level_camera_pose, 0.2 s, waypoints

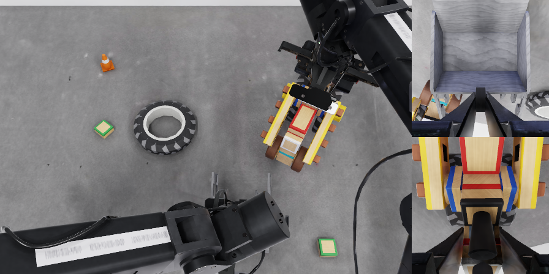R 224 523 441, 19 92 34, -87 0 50, 31. L 60 597 218, 25 79 56, -97 21 12, 9. Camera 716, 1 86 51, 100 -1 0
R556631360519592534413500550031 L515649304525579556403521512009

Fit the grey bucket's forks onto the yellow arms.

R556631360519592534413499550000 L518650305527577557411499545000
